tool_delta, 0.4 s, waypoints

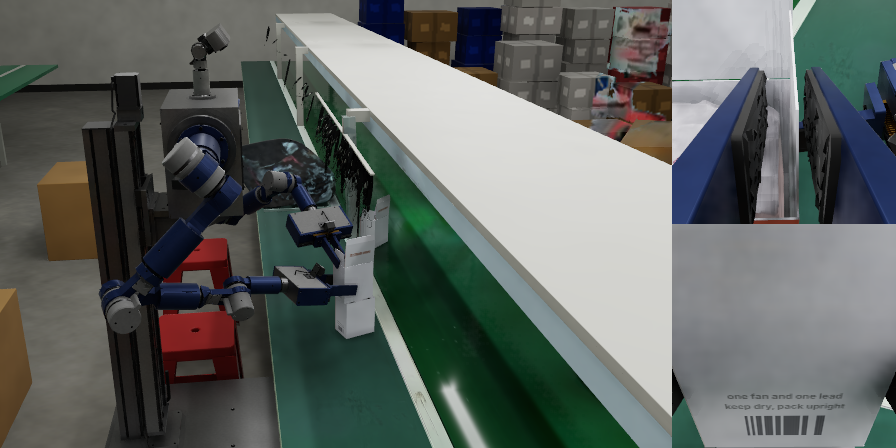R 24 762 1634, 86 21 46, 47 0 -88, 63. L 11 690 1623, 42 42 -80, -88 0 -47, 14. Camera 902, 0 34 94, 100 0 0

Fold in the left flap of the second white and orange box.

R500500500499500500495 L511497494500499498518
